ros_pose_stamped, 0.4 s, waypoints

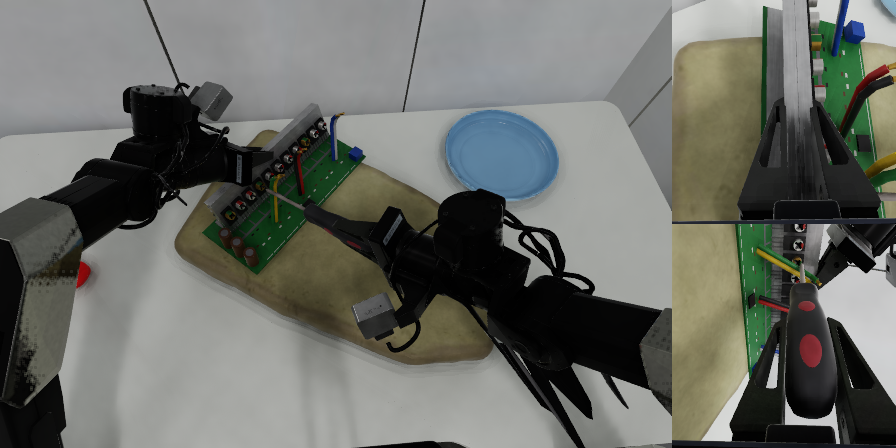R 314 -25 157, 56 75 -36, 19 31 93, 26. L 484 85 106, 49 -70 -52, -63 -70 35, 16. Camera 62 6 646, 48 -4 -88, -7 -100 0
right_pose: {position: {x: 0.3143, y: -0.0254, z: 0.1566}, orientation: {x: 0.249, y: 0.786, z: 0.534, w: 0.185}}
right_gripper: {position: 0.0264}
left_pose: {position: {x: 0.4845, y: 0.0847, z: 0.1063}, orientation: {x: 0.840, y: -0.233, z: 0.379, w: 0.311}}
left_gripper: {position: 0.0161}

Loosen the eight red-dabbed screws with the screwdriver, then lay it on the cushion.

right_pose: {position: {x: 0.3109, y: -0.0254, z: 0.1548}, orientation: {x: 0.483, y: 0.649, z: 0.587, w: 0.012}}
right_gripper: {position: 0.0000}
left_pose: {position: {x: 0.4808, y: 0.0817, z: 0.1043}, orientation: {x: 0.844, y: -0.238, z: 0.366, w: 0.313}}
left_gripper: {position: 0.0000}
